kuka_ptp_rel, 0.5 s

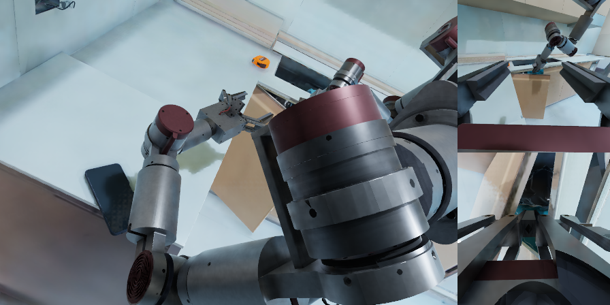R joints 104 -78 -101 -103 -24 109 -12, 324 -505 -56, 31 -58 -76, 36 -67 65, 0. L joints 65 85 -60 -80 -102 46 79, 318 -28 156, 0 -100 -2, -100 0 2, 81. Camera 42 669 621, 28 -69 -66, -70 -62 35

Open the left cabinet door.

R: PTP_REL {A1 1.92, A2 -1.17, A3 2.68, A4 4.47, A5 1.87, A6 -0.29, A7 1.50}
R: GRIP(0.5)
L: GRIP(82.6)
